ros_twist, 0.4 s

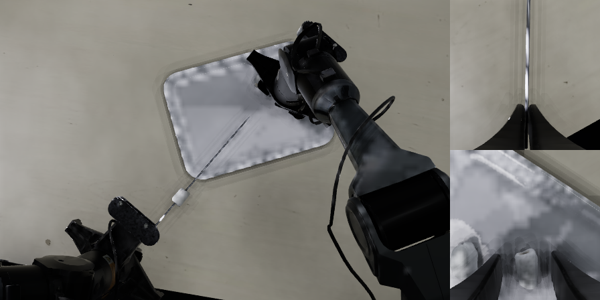R 385 -76 22, 12 4 -99, -50 -86 -10, 39. L 94 120 44, 25 -14 -96, -51 -86 -1, 1. Camera 70 -27 888, 24 4 -97, 16 -99 0

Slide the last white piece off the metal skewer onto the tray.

right_twist: {linear: {x: -0.126, y: 0.138, z: 0.040}, angular: {x: 0.05, y: 0.04, z: 0.00}}
right_gripper: {position: 0.040}
left_twist: {linear: {x: 0.000, y: 0.000, z: 0.000}, angular: {x: 0.00, y: 0.00, z: 0.00}}
left_gripper: {position: 0.000}
